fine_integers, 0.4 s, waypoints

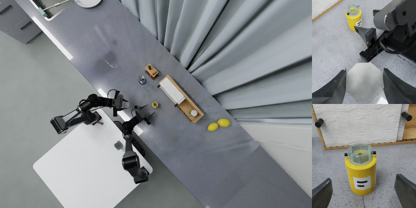R 378 37 58, 97 -4 -25, -5 -100 0, 67. L 273 163 150, 49 -51 -71, -72 -70 0, 43. Camera 358 -55 1299, 6 7 -100, 75 -66 0
37798,3653,5752,24597,-530,19058,6744,27287,16332,14984,24464,-10310,10120,4259

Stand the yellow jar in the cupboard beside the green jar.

42664,3796,3125,24658,-496,19219,6836,27287,16332,14984,24464,-10310,10120,0
